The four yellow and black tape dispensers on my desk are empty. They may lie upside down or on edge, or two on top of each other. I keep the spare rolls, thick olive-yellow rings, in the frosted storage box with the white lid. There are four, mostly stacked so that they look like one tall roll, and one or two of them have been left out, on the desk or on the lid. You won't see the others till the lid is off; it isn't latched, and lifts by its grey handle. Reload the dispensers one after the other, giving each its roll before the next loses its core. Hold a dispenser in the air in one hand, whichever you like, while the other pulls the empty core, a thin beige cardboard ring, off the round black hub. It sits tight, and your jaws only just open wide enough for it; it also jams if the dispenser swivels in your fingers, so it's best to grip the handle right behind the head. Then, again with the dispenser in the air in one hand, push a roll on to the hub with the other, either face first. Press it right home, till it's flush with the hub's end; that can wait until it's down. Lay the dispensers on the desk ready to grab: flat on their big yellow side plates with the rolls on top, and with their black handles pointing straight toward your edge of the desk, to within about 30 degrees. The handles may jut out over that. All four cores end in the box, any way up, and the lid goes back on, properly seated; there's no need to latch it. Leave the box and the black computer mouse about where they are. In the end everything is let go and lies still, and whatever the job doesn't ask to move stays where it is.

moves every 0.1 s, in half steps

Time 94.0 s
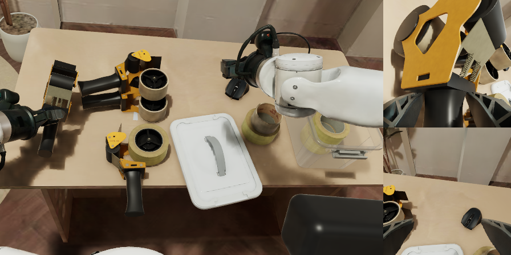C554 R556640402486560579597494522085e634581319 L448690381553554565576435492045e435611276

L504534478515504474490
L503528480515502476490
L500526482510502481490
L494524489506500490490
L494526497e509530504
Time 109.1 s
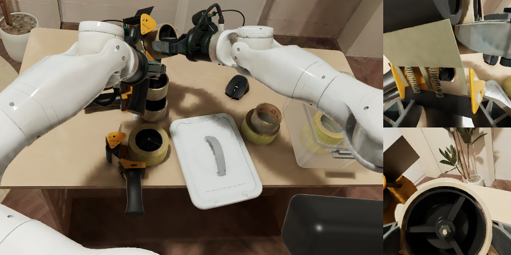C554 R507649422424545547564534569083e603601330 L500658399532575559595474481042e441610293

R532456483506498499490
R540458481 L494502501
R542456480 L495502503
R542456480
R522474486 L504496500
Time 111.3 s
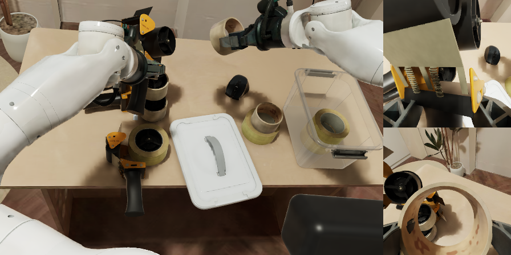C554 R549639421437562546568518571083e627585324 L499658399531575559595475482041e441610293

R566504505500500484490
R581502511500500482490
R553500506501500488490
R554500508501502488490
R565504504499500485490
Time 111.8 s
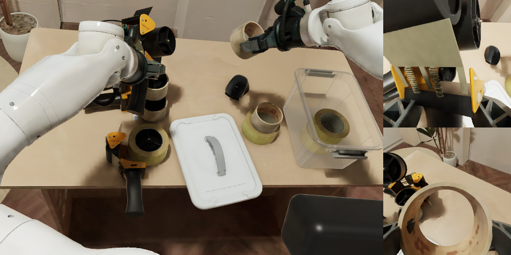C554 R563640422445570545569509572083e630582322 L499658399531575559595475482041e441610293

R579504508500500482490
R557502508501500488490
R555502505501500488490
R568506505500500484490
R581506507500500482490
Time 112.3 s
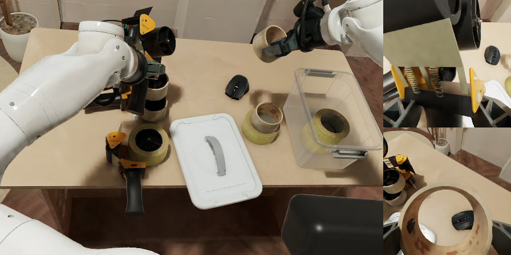C554 R579642423454577544569500572083e631580320 L499658399531575559595475482041e441610293

R555504505499500489490
R555504505501502488490
R565508504500500484490
R579510503500500482490
R555506505501500488490
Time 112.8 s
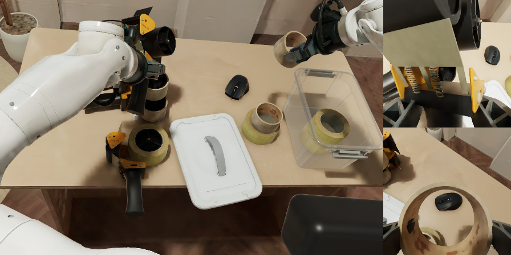C554 R594644424464583543568492573083e632579319 L499658399531575559595475482041e441610293

R554508503501500488490
R564512502500500484490
R577516504500500482490
R554508503499500489490
R553516501500500487490
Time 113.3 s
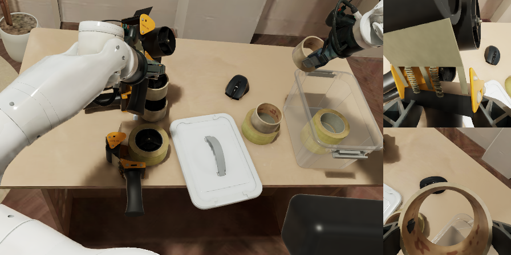C554 R609647424473586543566484573083e633579319 L499658399531575559595475482041e441610293

R559526500500500482490
R572530500500500482490
R550520501499500489490
R542534498498500488490
R545548499498500483490
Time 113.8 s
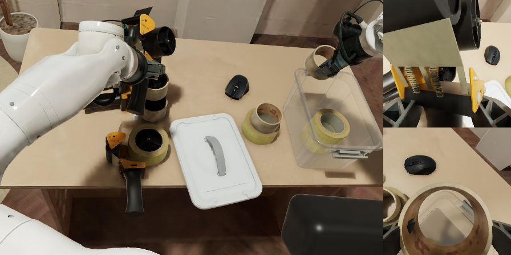C554 R621654424485589542563476574083e633581320 L499658399531575559595475482041e441610293

R551562498499500480490
R533538498501500488490
R514544497
R506560499
R506580494
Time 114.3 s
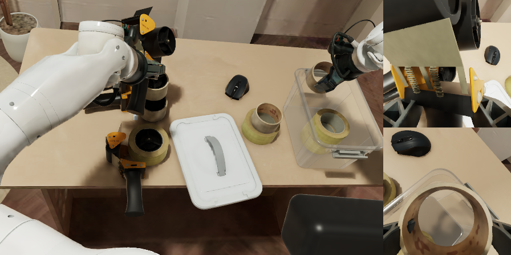C554 R627668424491590542561472574083e633586321 L499658399531575559595475482041e441610293

R504552495
R504550495
R504560500
R504578495
R503552496
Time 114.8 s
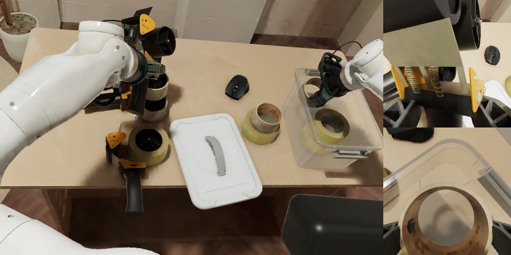C554 R628683423491590542561472574083e632595323 L499658399531575559595475482041e441610293

R504544498
R503542501
R503546496
R502536499
R503524501
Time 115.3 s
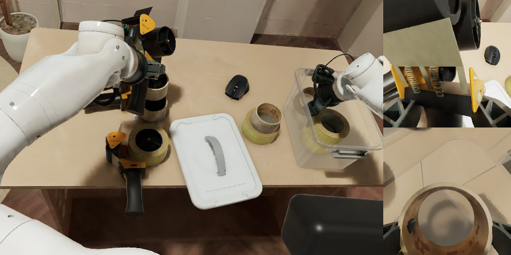C554 R628692423491590542561472574083e630601324 L499658399531575559595475482041e441610293

R503520501
R503516501
R502516499
R502516499
R503516501
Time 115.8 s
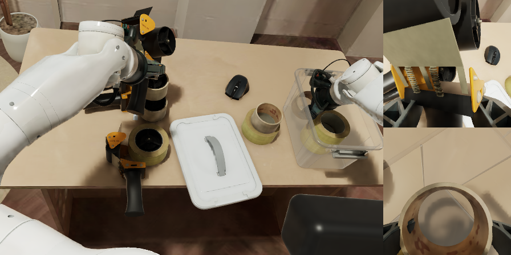C554 R628696423491590542561472574083e629604324 L499658399531575559595475482041e441610293

R502516499
R502512499
R500506500499500498514
hold
hold
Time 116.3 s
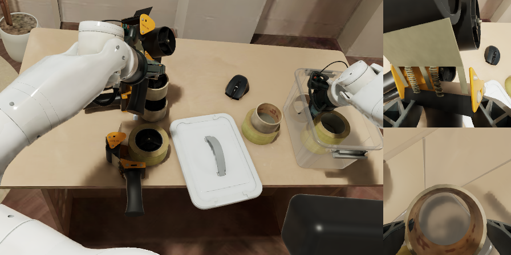C554 R628698423491590542561472574085e628606325 L499658399531575559595475482041e441610293

R504502500
R504502500
hold
hold
hold
R498472496
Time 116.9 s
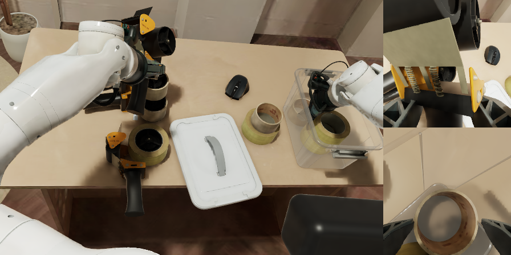C554 R628698422492591541561472574085e628605325 L499658399531575559595475482041e441610293

R497444495
R497406504
R495392507
R495388512
R497394511
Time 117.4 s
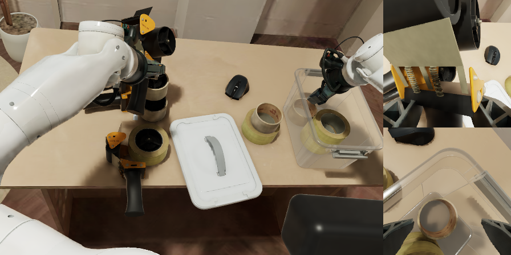C554 R627675423491591541561472574085e632590323 L499658399531575559595475482041e441610293

R498418508
R499436507
R501460497498500501460
R502468492496500502460
R508482473493500504462
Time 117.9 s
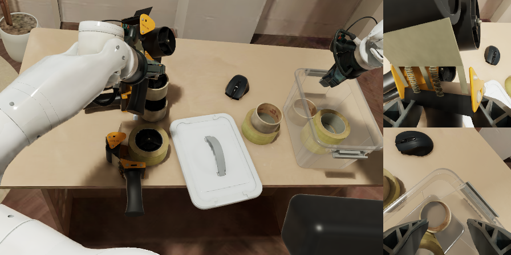C554 R627663422490591540561474575047e633583321 L499658399531575559595475482041e441610293

R511488458490500503481
R515498440487500505492
R513504432485498506500
R516508432485500506500
R514512436485500506500
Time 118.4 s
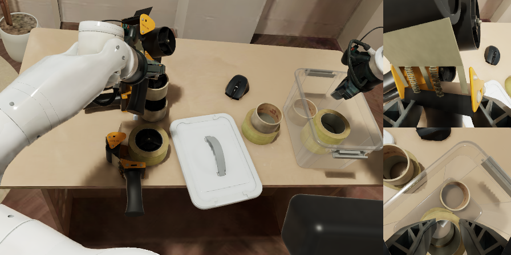C554 R631664407486595528562486577034e640577315 L499658399531575559595475482041e441610293

R515514442487500505500
R512516450488500504500
R508512460491500505500
R506506474495500503500
R504508482495500503500
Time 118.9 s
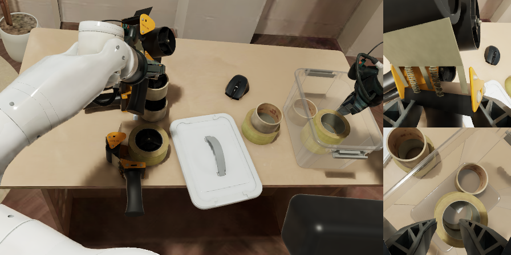C554 R633667397483596520562495578034e644576311 L499658399531575559595475482041e441610293

R501512486
R504514486496500502500
R504514486496500502500
R502512487496500502500
R502512487494500501500
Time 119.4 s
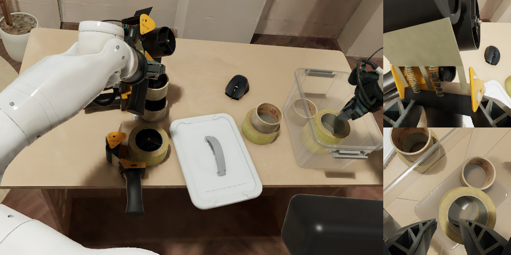C554 R634670393481597517562499578034e645577310 L499658399531575559595475482041e441610293

R502510487
R503508494e508510498
R501504497e507508496
hold
hold
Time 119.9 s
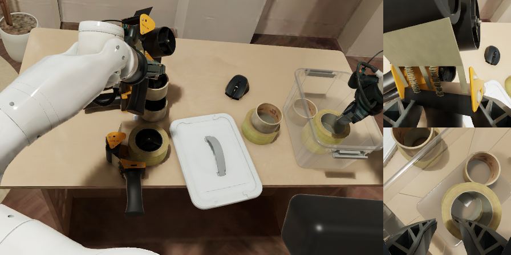C554 R634672392482597515562500578034e646578310 L499658399531575559595475482041e441610293

hold
R498524501
R498550501
R499562498
R499552498
R500540500
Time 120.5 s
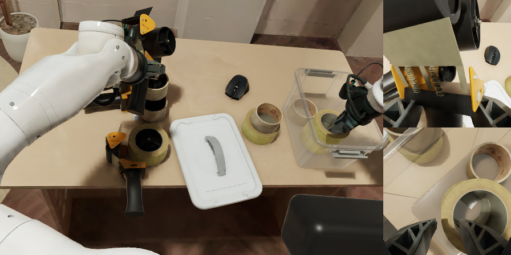C554 R634683392482597515562500578034e646583312 L499658399531575559595475482041e441610293

R501530502
R499518503
R499514503
R499514503
R501516502
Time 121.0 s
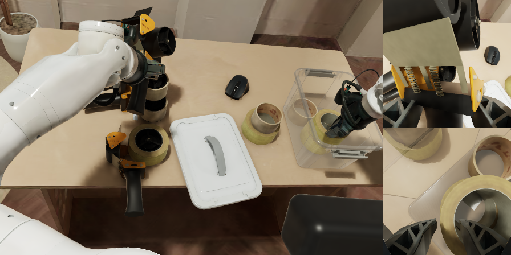C554 R634688392481597515562500578034e645586314 L499658399531575559595475482041e441610293

R501514502
R499514503
R499514503
R499510503
R501504502503500501467
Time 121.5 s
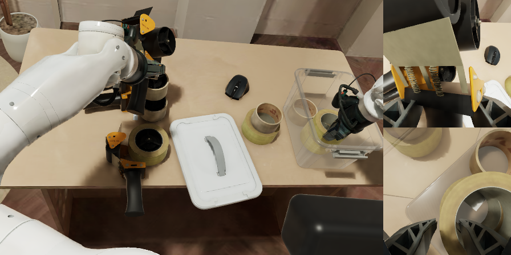C554 R634691392482597515562500578027e645588314 L499658399531575559595475482041e441610293

R499500503503500501467
R500500500500500500481
R498500501500500500484
R498498501500500500484
R500498500500500500484
hold
R500470500
R501442502
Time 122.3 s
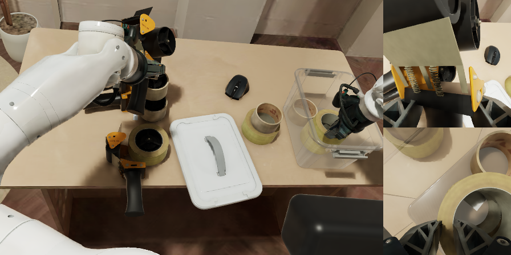C554 R634688391481597515562500578017e645586313 L499658399531575559595475482041e441610293

R501406506
R502390504
R501382506
R500384504
R476394510504502512490
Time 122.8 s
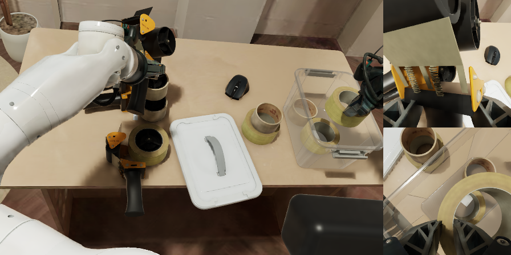C554 R633662392480597515562501578017e646574308 L499658399531575559595475482041e441610293

R450402517508502523490
R436430520508502523490
R436452520506502520490
R435464519505502518490
R459478513503502510490
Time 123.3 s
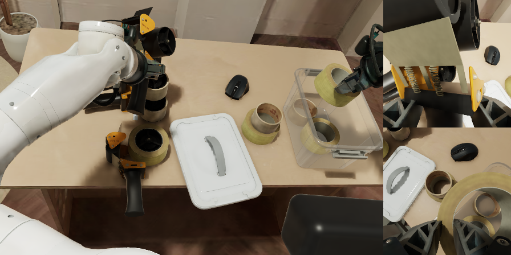C554 R618647396463591520563509577017e646571307 L499658399531575559595475482041e441610293

R456484512503502510490
R442482515503502514490
R427478516502500517490
R456486512503500510490
R456488512504500512490
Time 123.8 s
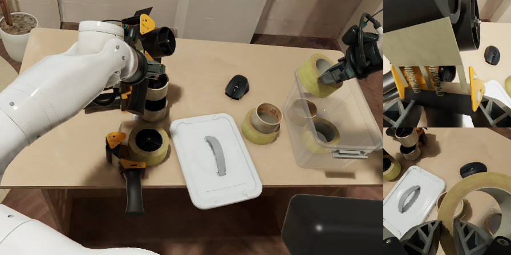C554 R605644399454586522563514576017e644572309 L499658399531575559595475482041e441610293

R442488515504502516490
R425486517504502516490
R453490509503500510490
R453490509501500511490
R440490514504502516490
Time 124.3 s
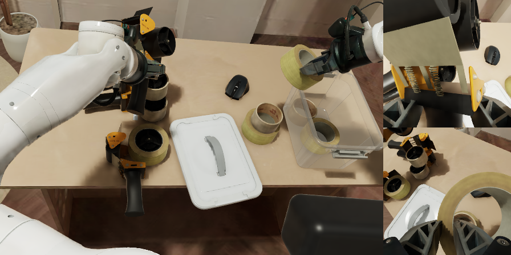C554 R591641403444579525563520575017e643574311 L499658399531575559595475482041e441610293

R425488517505502518490
R455492508501500511490
R452492507503500510490
R440490514504502516490
R422490512503500519490
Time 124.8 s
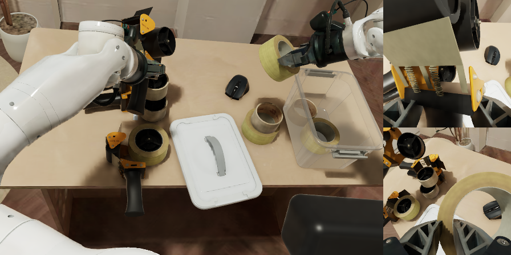C554 R576639406435571528561526575017e641576314 L499658399531575559595475482041e441610293

R453496509503500510490
R453494509503500510490
R439492512504502516490
R423492514505502518490
R454496507503500510490
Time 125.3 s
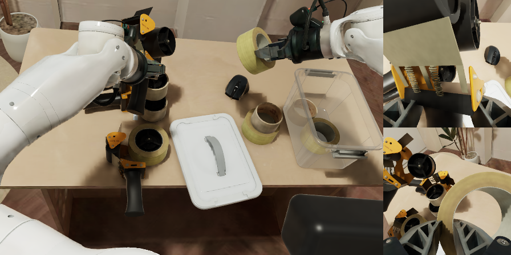C554 R562638408428562531559531575017e637580317 L499658399531575559595475482041e441610293

R451496506502500512490
R439494512504502516490
R424496511505502518490
R454494507502502512490
R453496505501500511490
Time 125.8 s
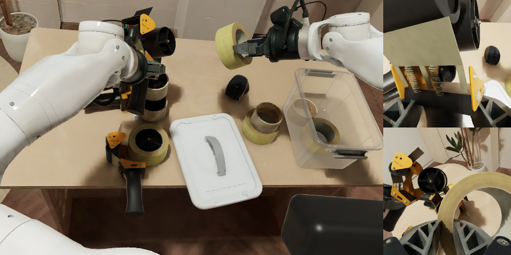C554 R548637410422552533556536575017e633584320 L499658399531575559595475482041e441610293

R438496511503502514490
R422496507505502518490
R455496506504502512490
R454498504501500511490
R447496508503502514490
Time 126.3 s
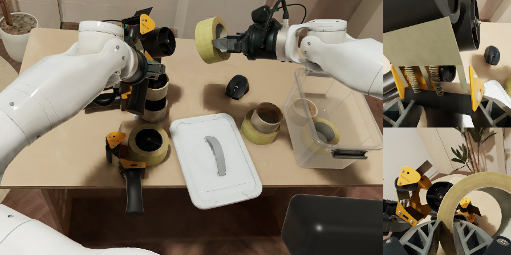C554 R534636412417542536552540575017e628588324 L499658399531575559595475482041e441610293

R442500501503502514490
R456498503503502510490
R471496502501500506490
R479496502501500506490
R481498503502502508490
